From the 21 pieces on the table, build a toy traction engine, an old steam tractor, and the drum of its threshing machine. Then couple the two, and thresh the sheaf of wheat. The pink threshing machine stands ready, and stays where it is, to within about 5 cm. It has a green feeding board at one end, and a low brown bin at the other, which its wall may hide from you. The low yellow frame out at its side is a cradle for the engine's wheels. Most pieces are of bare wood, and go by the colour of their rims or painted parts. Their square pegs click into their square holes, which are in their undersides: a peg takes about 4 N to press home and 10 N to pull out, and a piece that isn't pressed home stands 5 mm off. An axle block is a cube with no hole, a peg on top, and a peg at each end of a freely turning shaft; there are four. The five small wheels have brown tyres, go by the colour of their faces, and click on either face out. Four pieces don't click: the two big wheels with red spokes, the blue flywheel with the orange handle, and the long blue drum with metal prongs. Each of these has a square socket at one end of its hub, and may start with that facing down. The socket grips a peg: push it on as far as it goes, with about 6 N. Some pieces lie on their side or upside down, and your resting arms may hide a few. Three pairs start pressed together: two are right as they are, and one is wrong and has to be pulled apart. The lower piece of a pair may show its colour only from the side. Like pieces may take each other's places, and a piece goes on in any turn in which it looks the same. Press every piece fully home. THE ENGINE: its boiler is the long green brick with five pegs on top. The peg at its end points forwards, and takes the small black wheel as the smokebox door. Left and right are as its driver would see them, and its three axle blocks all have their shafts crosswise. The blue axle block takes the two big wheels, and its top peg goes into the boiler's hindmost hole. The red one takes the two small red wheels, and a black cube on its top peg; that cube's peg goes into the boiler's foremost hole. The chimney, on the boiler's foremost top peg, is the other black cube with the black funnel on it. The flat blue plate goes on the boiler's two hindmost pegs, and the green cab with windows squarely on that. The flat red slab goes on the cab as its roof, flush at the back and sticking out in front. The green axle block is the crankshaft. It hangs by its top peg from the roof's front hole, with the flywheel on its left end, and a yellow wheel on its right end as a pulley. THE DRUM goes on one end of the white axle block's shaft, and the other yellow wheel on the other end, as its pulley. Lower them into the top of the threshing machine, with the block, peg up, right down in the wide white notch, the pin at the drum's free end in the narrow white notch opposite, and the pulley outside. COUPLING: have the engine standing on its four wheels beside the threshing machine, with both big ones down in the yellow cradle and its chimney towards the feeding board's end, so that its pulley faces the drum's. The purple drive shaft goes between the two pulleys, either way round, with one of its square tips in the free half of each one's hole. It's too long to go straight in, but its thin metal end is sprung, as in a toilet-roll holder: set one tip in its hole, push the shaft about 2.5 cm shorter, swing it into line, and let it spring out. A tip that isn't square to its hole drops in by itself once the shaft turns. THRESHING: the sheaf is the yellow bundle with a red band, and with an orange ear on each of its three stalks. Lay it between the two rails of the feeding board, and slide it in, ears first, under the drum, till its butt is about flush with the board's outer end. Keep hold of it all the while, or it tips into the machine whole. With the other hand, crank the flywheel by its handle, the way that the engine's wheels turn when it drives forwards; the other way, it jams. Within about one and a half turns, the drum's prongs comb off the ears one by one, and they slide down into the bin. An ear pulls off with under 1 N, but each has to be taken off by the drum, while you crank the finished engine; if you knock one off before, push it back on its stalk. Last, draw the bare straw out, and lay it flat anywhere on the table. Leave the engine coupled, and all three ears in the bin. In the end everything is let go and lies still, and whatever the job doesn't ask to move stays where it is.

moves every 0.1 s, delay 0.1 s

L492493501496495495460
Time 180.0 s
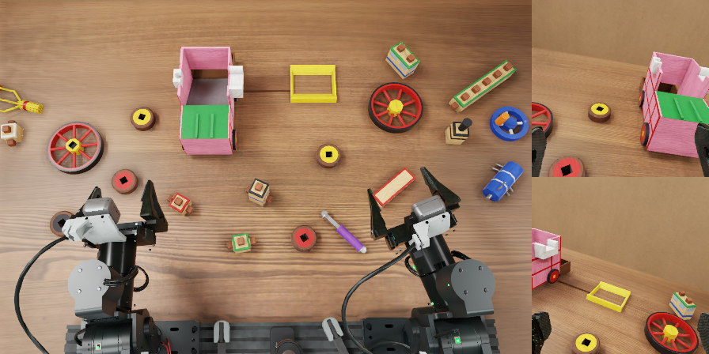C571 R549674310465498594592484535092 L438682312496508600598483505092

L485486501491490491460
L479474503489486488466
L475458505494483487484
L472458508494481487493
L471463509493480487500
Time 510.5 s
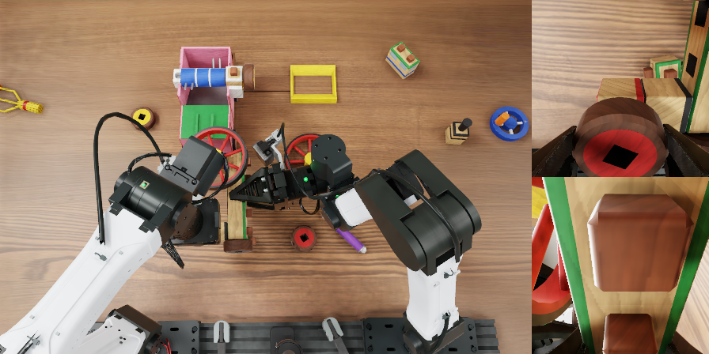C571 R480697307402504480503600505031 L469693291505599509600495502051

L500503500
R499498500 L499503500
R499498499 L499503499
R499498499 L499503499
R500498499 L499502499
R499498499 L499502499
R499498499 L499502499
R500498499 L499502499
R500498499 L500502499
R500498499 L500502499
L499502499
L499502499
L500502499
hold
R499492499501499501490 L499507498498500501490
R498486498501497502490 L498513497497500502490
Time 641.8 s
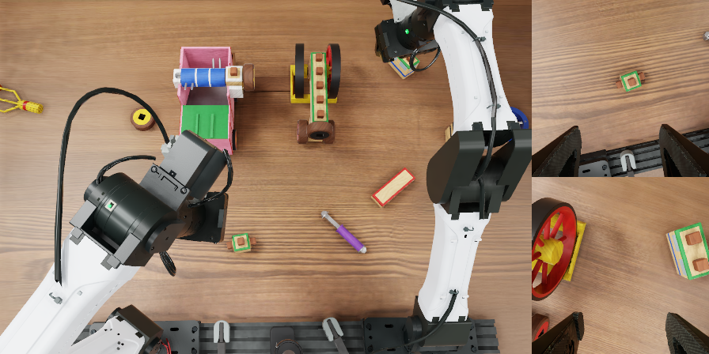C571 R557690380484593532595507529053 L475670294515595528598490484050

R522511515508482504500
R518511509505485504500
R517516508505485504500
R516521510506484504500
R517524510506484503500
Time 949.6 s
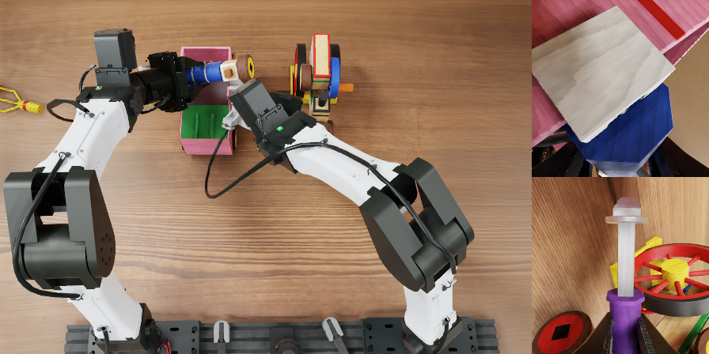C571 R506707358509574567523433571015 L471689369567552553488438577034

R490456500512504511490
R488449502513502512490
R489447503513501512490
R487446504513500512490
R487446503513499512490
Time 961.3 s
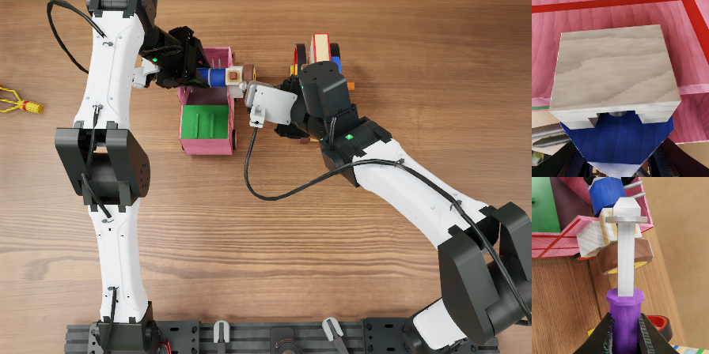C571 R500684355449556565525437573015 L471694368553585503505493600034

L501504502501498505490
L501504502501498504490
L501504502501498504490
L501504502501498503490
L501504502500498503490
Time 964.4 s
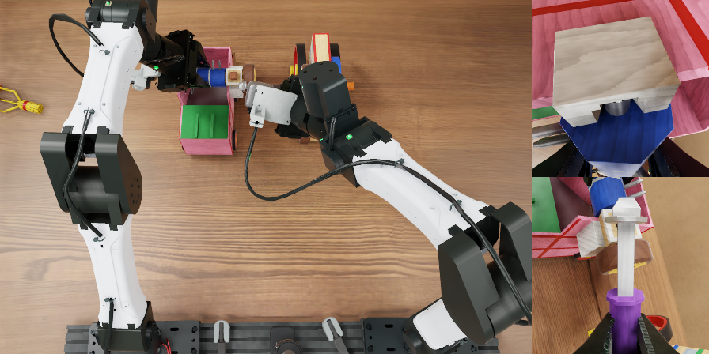C571 R500684355449556565525437573015 L471694368552584513505481598034

L500502500505500499490
L500502500505500499490
L500502500505500499490
L499502501505500499490
L499502501505499499490
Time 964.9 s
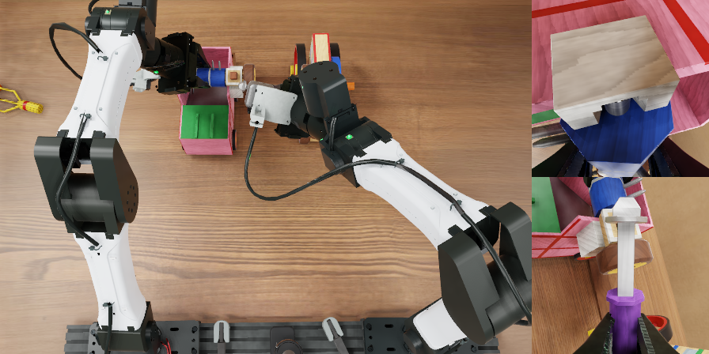C571 R500684355449556565525437573015 L471694368552583519505475597034

L499502501506499499490
L499502500506499499490
L499502500505499499490
L499502500505499499490
L499502500505499499490
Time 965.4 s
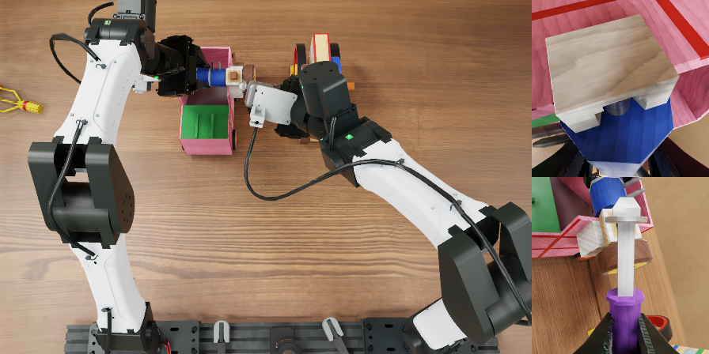C571 R500684355449556565525437573015 L471694368552581525505468595034

L499502500505499499490
L499502500505499499490
L499503500505499499490
L499502500505499500490
L499502500505499500490
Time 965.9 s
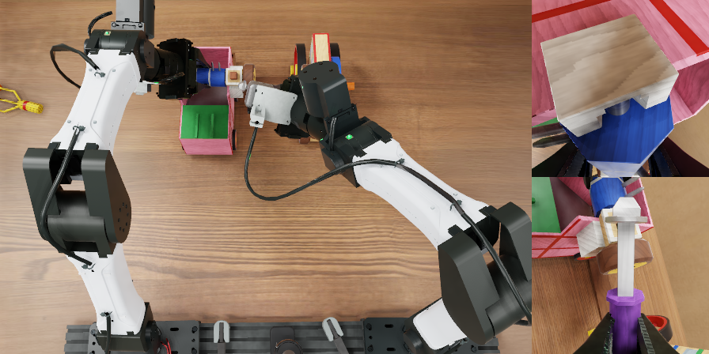C571 R500684355449556565525437573015 L471694369553579531505461592034

L498502500505499500490
L498502500505499500490
L498502500506499500490
L498502500506499500490
L498502500506499500490
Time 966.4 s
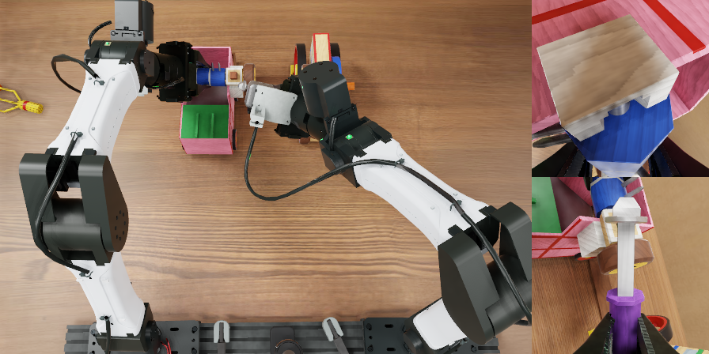C571 R500684355449556565525437573015 L472693369554576536504455589034

L498502499505499500490
L498502499505499500490
L498502499505499500490
L498502499506499500490
L498502499506499500490
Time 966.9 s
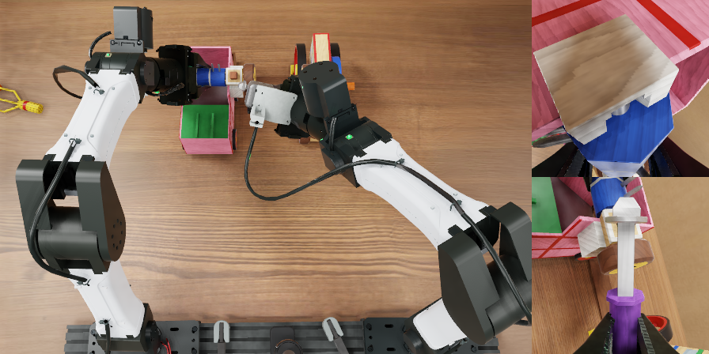C571 R500684355449556565525437573015 L472693369554573542504449586034

L498502499505499500490
L498502499505499500490
L498502499504499500490
L498502499
L498502499
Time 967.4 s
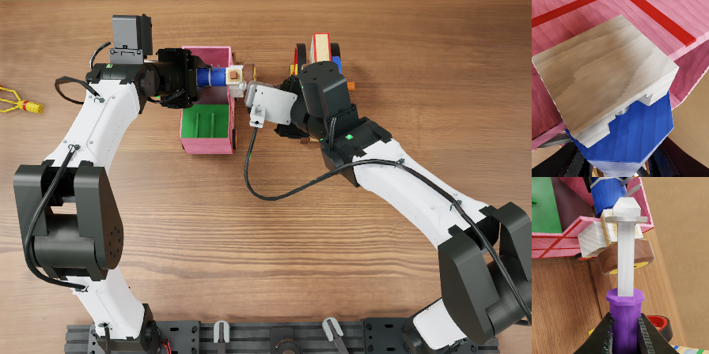C571 R500684355449556565525437573015 L472693369554570546503443582034

L498502499
L498502499
L498502499
L498502499
L498502499
L498502499
L498502499
L498502499
L498502499
L498502499
L499500500499499498490
L499498501498498495490
L500496502496498494490
L501496502495499493490
L501496502495500494490
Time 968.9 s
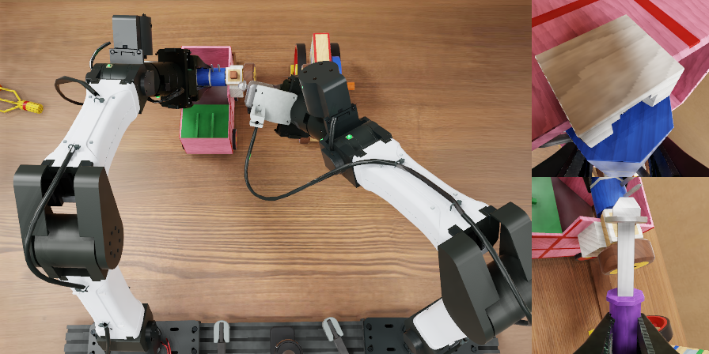C571 R500684355449556565525437573015 L472693369555570545502445583034

L501496502495500494490
L501496501496501495490
L501496501496501496490
L501496501496501496490
L501496501496501496490
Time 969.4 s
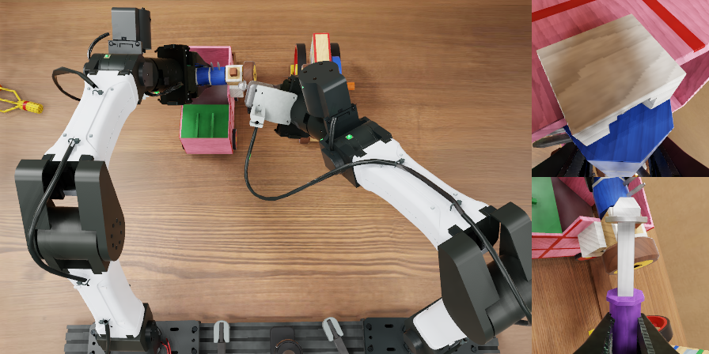C571 R500684355449556565525437573015 L472693370556572541500451587034

L501496501497501496490
L500496501497501496490
L500496501496501496490
L500496501496501495490
L500496501497501495490
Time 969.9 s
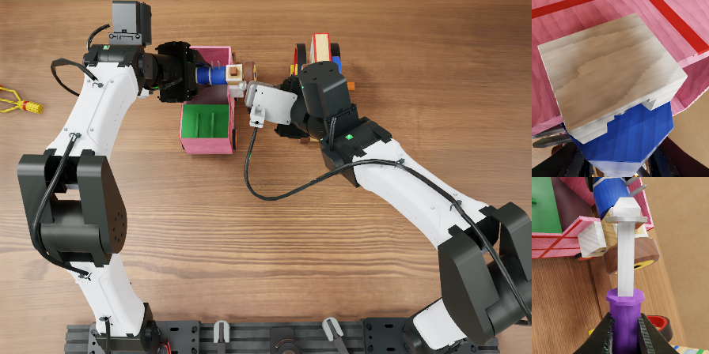C571 R500684355449556565525437573015 L472693369556574537500456590034

L500496500497501496490
L500496500496501496490
L500496500496501496490
L500496500496501496490
L499496500496501496490
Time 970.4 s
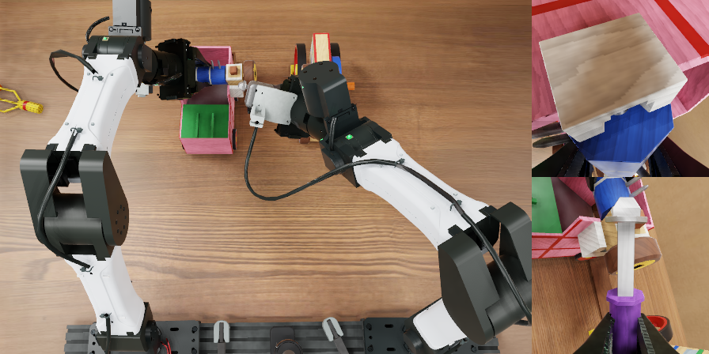C571 R500684355449556565525437573015 L472693369557576532500461592034

L499496500496501496490
L499496500497501496490
L499497500497501496490
L499496500496501496490
L499496500496502496490
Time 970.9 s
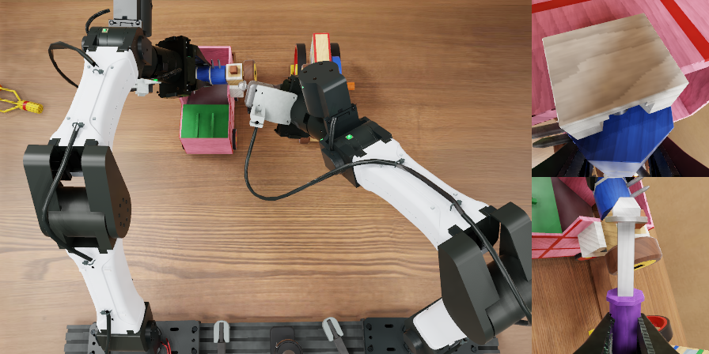C571 R500684355449556565525437573015 L472693369557578528500466594034

L499496500496502496490
L499496500497502496490
L499497500498502496490
L499496500498502496490
L499496500497502496490
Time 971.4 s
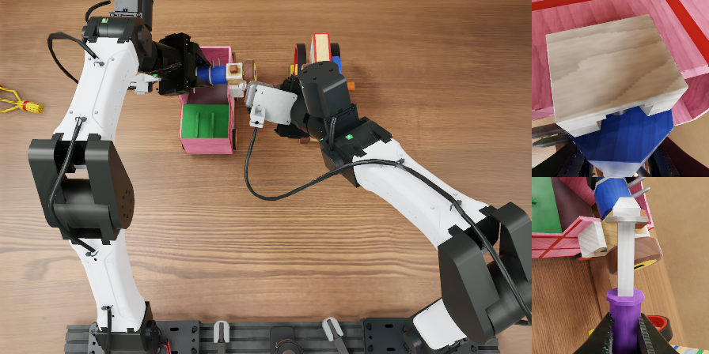C571 R500684355449556565525437573015 L472693369557579523500472596034

L499497500497501496490
L499496500497501496490
L499496500497501496490
L499496500497501496490
L499496500498501496490
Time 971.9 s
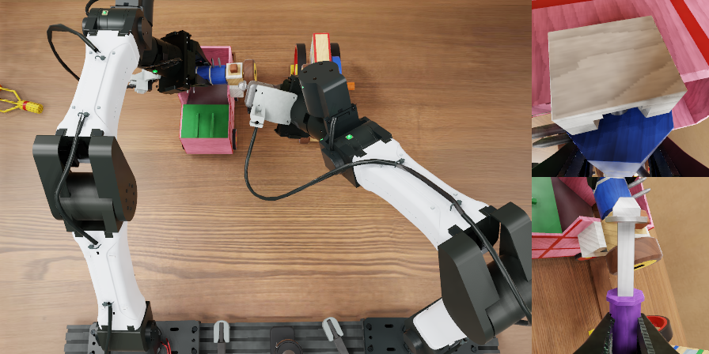C571 R500684355449556565525437573015 L472693369557580518501478597034

L499496500500501496490
L499496499500501496490
L499496499500501496490
L499497499500501496490
L500497500
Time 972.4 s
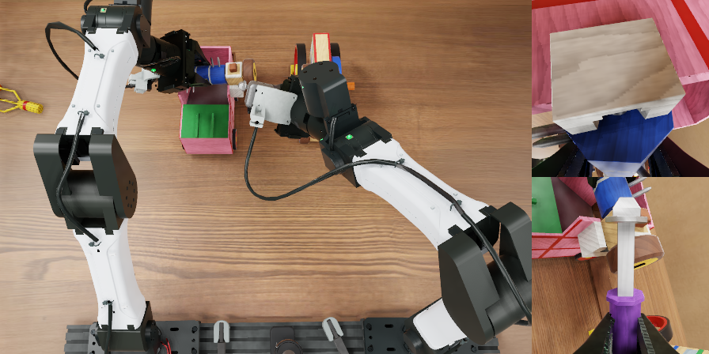C571 R500684355449556565525437573015 L472693369558579517500479598034

L500498500
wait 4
L502500500500500501490
L503500500500500502490
L503501500500500503490
L503502500500500504490
L502503500500500506490
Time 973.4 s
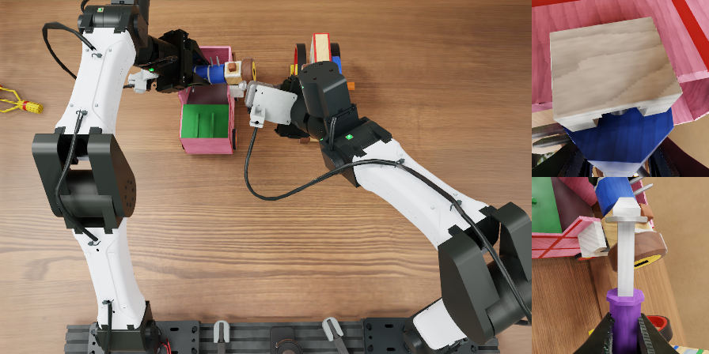C571 R500684355449556565525437573015 L472692369560578517501479598034

L501503500500500507490
L500504500500499507490
L500504501500499507490
L500505500500499508490
L500505501500499508490
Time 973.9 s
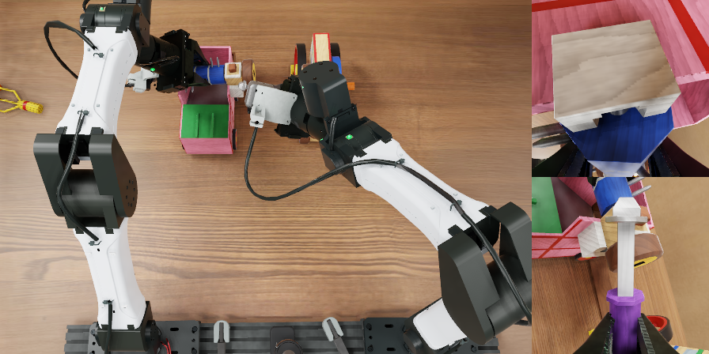C571 R500684355449556565525437573015 L471693369557580516501479598034

L500505500500499508490
L500506500500500509490
L500506500500500509490
L500507500500500509490
L500507500500500508490
